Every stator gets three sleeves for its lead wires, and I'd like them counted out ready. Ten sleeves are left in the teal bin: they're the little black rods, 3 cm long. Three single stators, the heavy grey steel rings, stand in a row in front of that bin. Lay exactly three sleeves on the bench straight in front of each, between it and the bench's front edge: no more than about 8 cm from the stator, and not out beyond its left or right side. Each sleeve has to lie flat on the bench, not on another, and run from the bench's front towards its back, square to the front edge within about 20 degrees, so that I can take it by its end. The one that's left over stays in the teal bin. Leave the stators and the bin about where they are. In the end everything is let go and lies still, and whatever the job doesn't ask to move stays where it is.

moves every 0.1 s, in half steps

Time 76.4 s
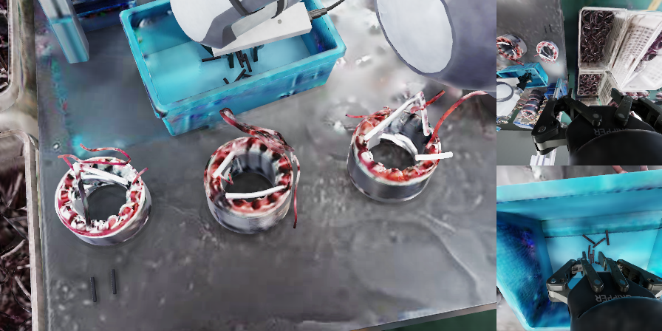C563 R492714405501600500404501472034e544578326 L393619315488588545403499476088e442575173

R500506500
R500506500
R500506498
R501504496
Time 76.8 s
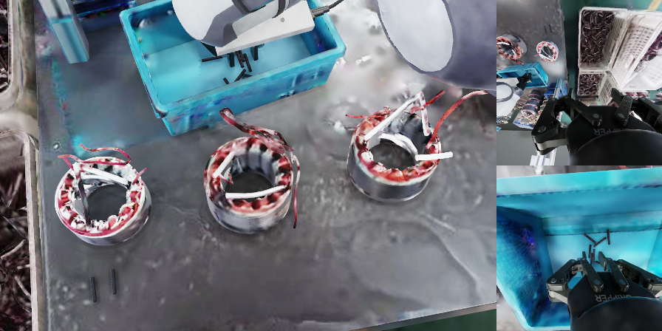C563 R492714406500600500405500469034e544578327 L393619315488588545403499476088e442575173

R499504496
R499504496
R499504496
R499504496
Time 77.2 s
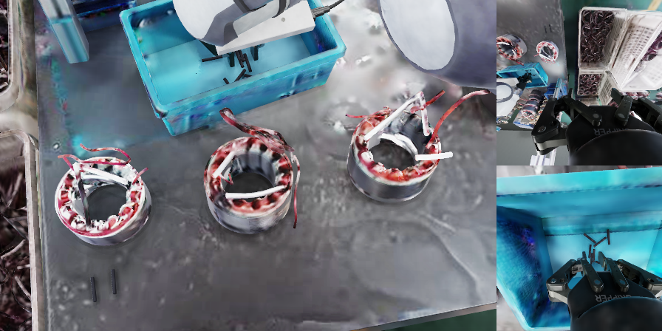C563 R492714406500600500405500470034e544578327 L393619315488588545403499476088e442575173

R499504496
R499504496
R499488496
R499472496
R502460492500490500500
R504448489498480502500
R510440480497466504486
R516434471495458503486
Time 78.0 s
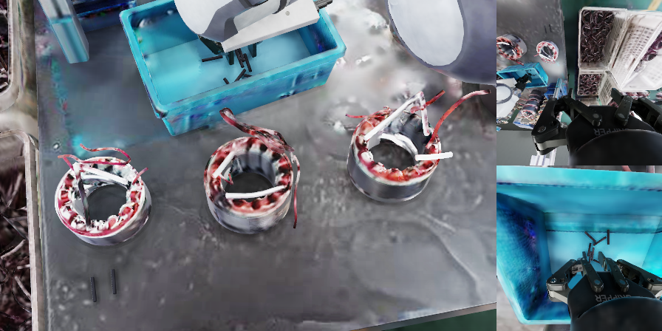C563 R491713406498600500408498462033e545578327 L393619315488588545403499476088e442575173

R525440458493452505486
R531446449493448503500
R534458443493446503500
R534466443493446503500
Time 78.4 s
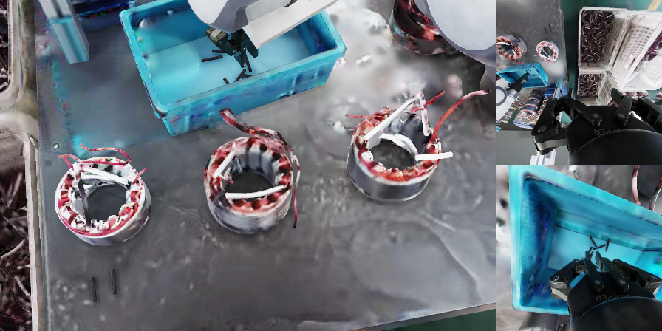C563 R494709403495600496423494437020e550574326 L393619315488588545403499476088e442575173

R529476449493448503500
R525482454493450503500
R520492463495456503500
R516498471496462501500
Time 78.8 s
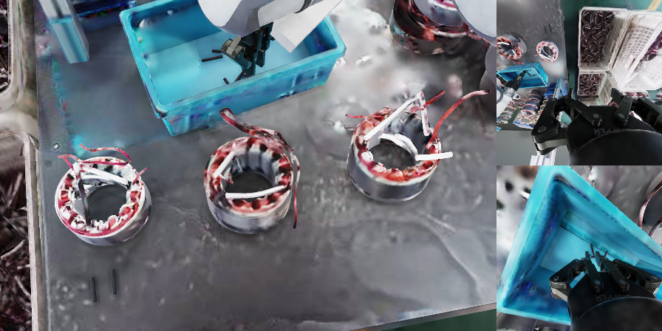C563 R496710399494600493441490420020e554573326 L393619315488588545403499476088e442575173

R511494476496474499500
R507498483498486500500
R505500487498494498500
R504506489
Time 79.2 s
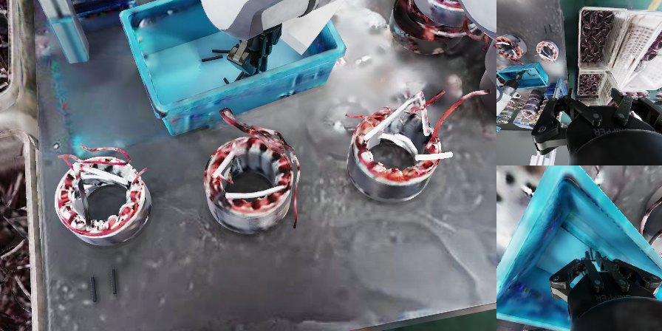C563 R497711397494599491448489416020e554573327 L393619315488588545403499476088e442575173

R504502491
R503504495
R501502496
R502500498
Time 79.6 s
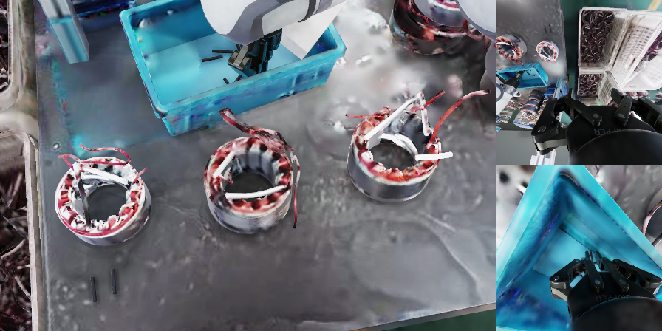C563 R497713396494599490448488416020e554574327 L393619315488588545403499476088e442575173

R502500498
R502502498
R502504498
R502504498
R502504498
R502504498
R502504498
R502504498
R502504498
R502504498
R502504498
R502506498
R502508498
R502508498500498498480
R502508498500498498480
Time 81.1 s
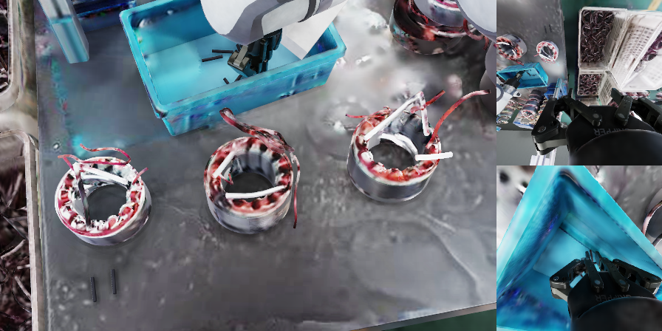C563 R497713396494599490448488416012e554574327 L393619315488588545403499476088e442575173

R502508498500498498481
R503506496
R503504496
R503504496
R503482495
R504462493
R499426496
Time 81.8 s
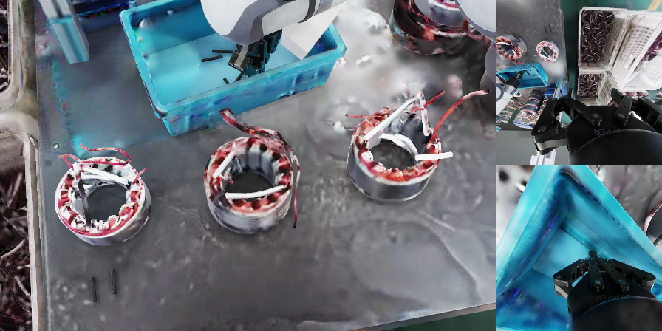C563 R497713396493599491448488415003e554574327 L393619315488588545403499476088e442575173

R494388499
R489354504
R487332505
R484344507
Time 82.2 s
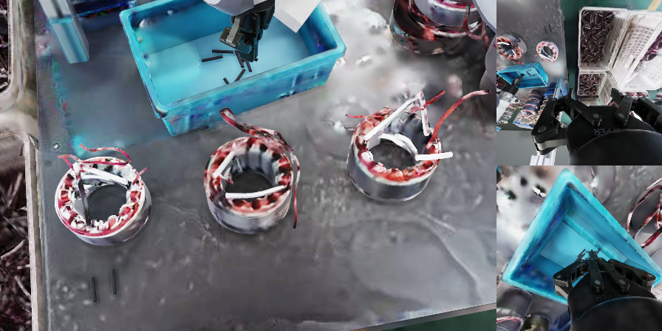C563 R494699399494599491449490414003e555569323 L393619315488588545403499476088e442575173

R483366505
R490410498
R495444495
R500466492
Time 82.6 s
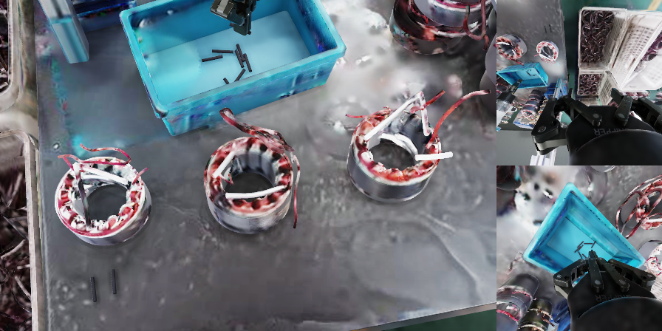C563 R493688400495600492450490414003e556566319 L393619315488588545403499476088e442575173

R500474490
R500474490
R500474490
R500474492
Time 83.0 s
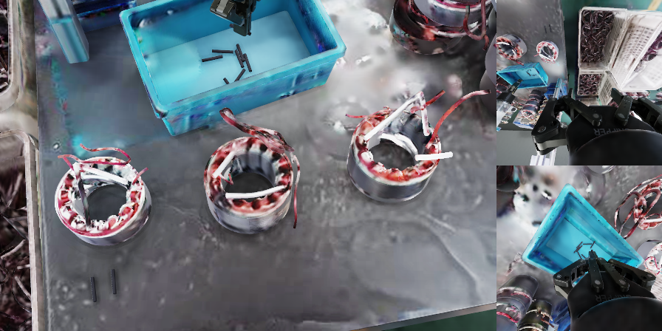C563 R493687399494599491449489414003e556566319 L393619315488588545403499476088e442575173

R501476494
R501482496
R501490496
hold
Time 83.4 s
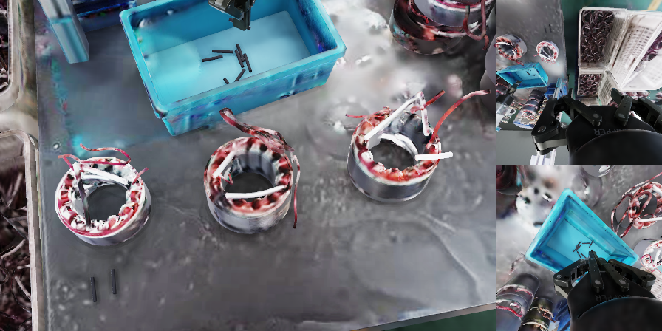C563 R493684399494599490449489415003e556565317 L393619315488588545403499476088e442575173

R501506496
R503508496
R502508498
R502506498
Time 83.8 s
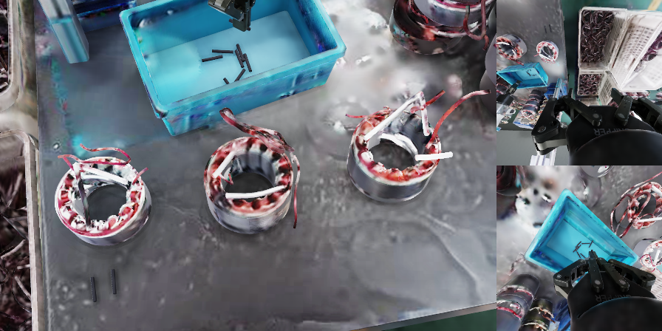C563 R493684399495599490448489415003e557565317 L393619315488588545403499476088e442575173

R502506500
R500504502
hold
R499502504
R499502504
R499502504
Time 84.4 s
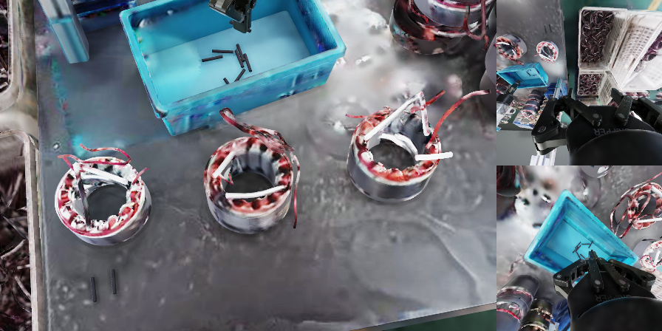C563 R493685398495599490448489415003e557565317 L393619315488588545403499476088e442575173

hold
hold
hold
hold
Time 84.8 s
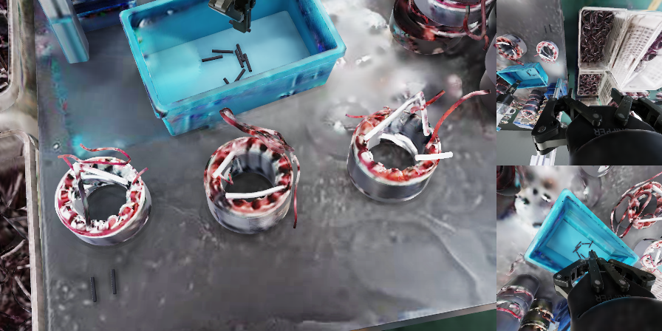C563 R493685399494599490448489415003e556565317 L393619315488588545403499476088e442575173

R490492478502506498496
R479482453502514498496
R466480424503520496496
R460478404503522496496
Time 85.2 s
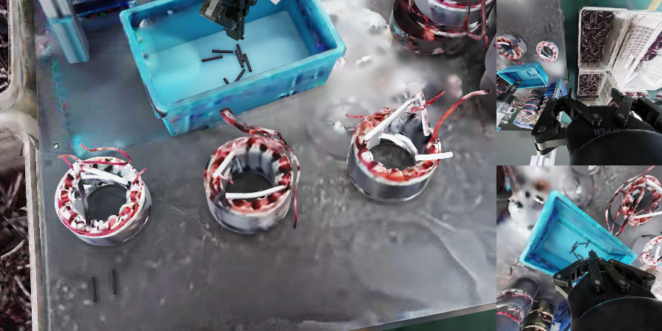C563 R489685394495599491442490419003e556563315 L393619315488588545403499476088e442575173

R463478399503522496496
R465480397503522496496
R469484400502522498496
R470486404502522498496
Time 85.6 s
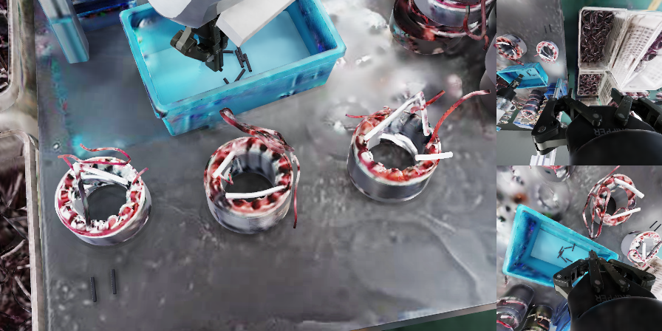C563 R483684380495600492433491426003e555559308 L393619315488588545403499476088e442575173

R470486404502524498496
R469486402502524498496
R468486404502524498496
R468486404505524497496
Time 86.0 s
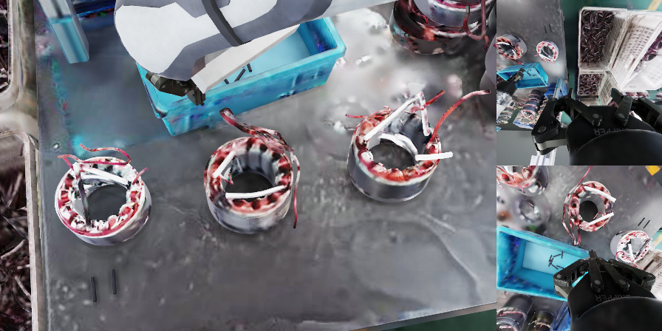C563 R477684367496600494424493435003e554557301 L393619315488588545403499476088e442575173

R466486404505524497496
R468486406505522497496
R468484406505522497496
R469484408505522497496
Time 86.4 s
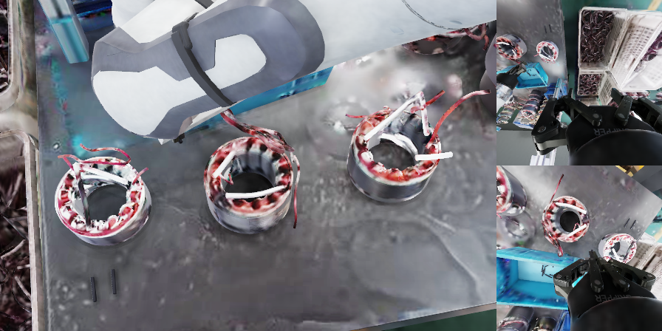C563 R471684353496600495417494445003e553555296 L393619315488588545403499476088e442575173

R471486413505522497496
R471486413505522497496
R471486413505522497496
R470486415507522497496
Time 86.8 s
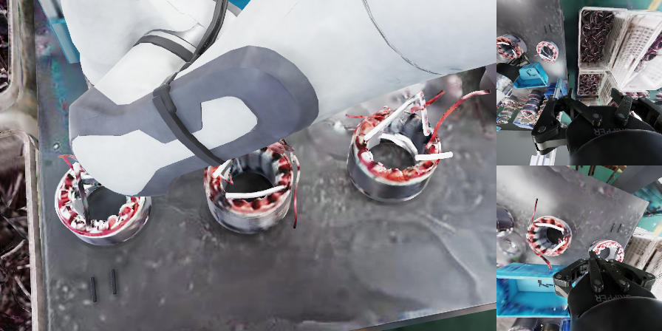C563 R465684340497600495410495456003e552554291 L393619315488588545403499476088e442575173

R470490415507522497496
R470492415507522497496
R471496419507520495496
R475518432509520496496
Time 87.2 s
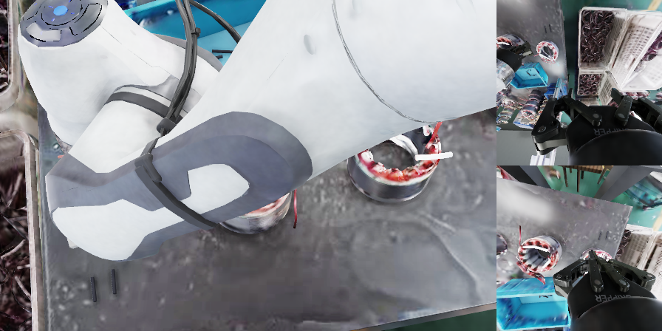C563 R459684326498600496405496468003e551553288 L393619315488588545403499476088e442575173

R479540443509520496496
R481556451507518495496
R483578464505514495496
R482594476503510496496
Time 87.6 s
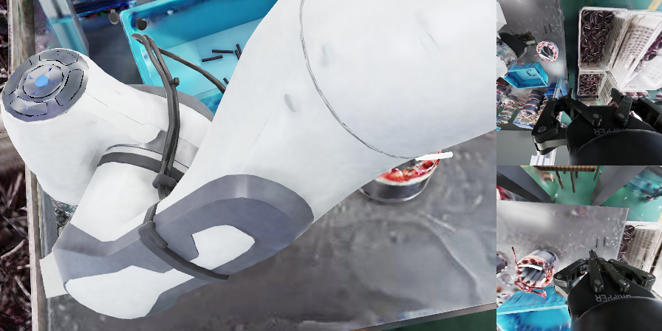C563 R458691318499600499402499478003e548555289 L393619315488588545403499476088e442575173

R482600486502508498496
R487602495
R489600502
R489582504
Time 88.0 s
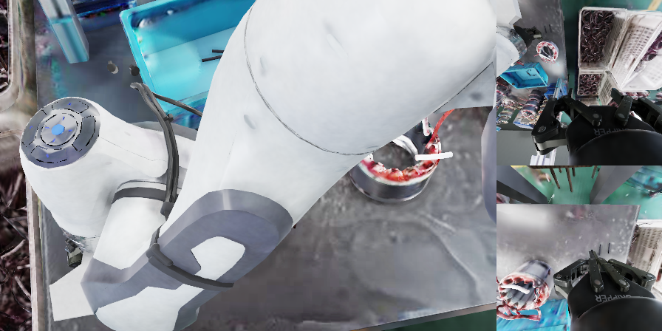C563 R457705316499600498402499482003e540560295 L393619315488588545403499476088e442575173

R489566506
R486546507
R484530509
R484520509
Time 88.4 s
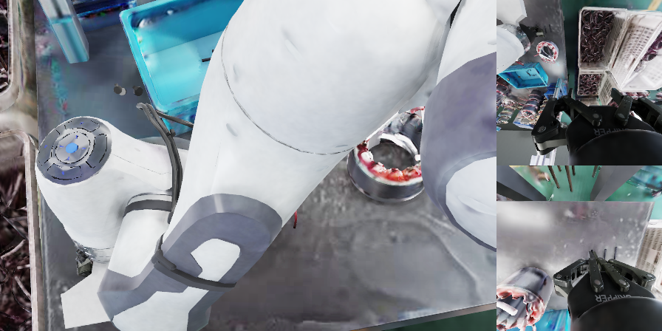C563 R458712316499600498402499482003e536563298 L393619315488588545403499476088e442575173

R484516509504496499496
R484512507504496499496
R484510507
R486508507504496499520
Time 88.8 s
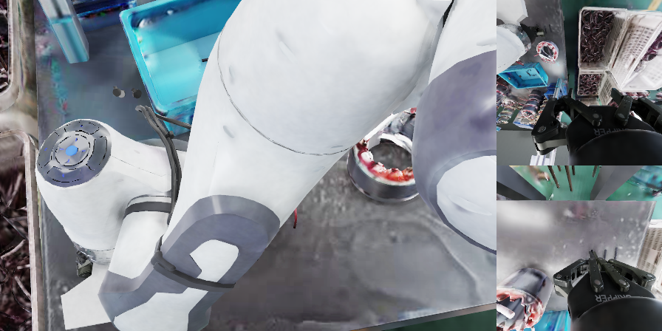C563 R457713315499600498402499482003e536564299 L393619315488588545403499476088e442575173

R486508509504496499520
R491462506504500499520
R497416504502504498509
R506372509503512496500
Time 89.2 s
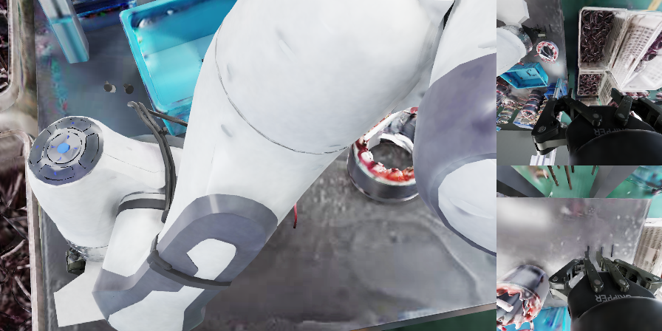C563 R455710317499600499401499483023e537562297 L393619315488588545403499476088e442575173

R518338514501522494500
R535330538501526494500
R549338559499528496500
R558388575498526498500
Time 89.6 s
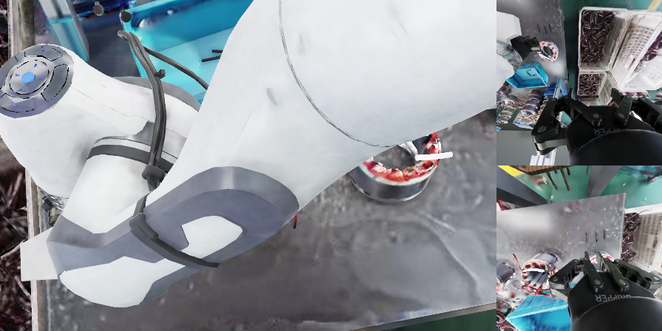C563 R457688324501600501400501497023e547555289 L393619315488588545403499476088e442575173

R559434581496522497500
R555472580495518497500
R542492553492512498500
R537496552492510498500
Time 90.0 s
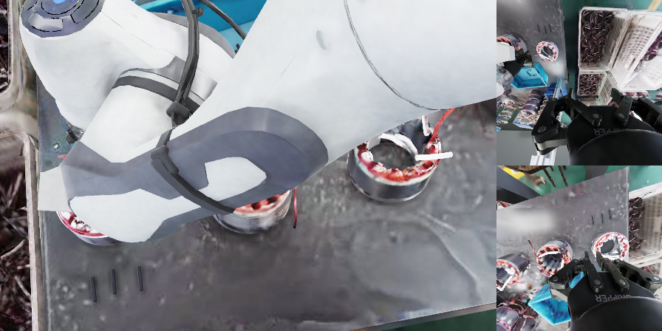C563 R464683337501600503400501508023e552553288 L393619315488588545403499476088e442575173

R534496556492512498500
R535494568492514498500
R526496554492510498500
R525496560492510498500
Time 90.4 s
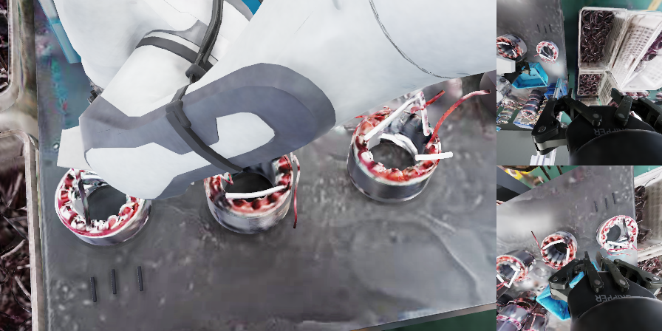C563 R470682347502600503401502517023e553553290 L393619315488588545403499476088e442575173

R524500562490510498500
R530500573490512498500
R523500558492508498500
R524500562492510500500
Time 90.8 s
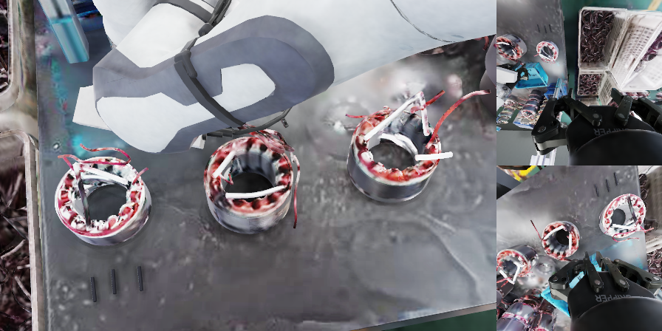C563 R474682357503600502403502525023e553554294 L393619315488588545403499476088e442575173

R524500564492510500500
R530498575492512498500
R523498560492508498500
R524498564492510498500
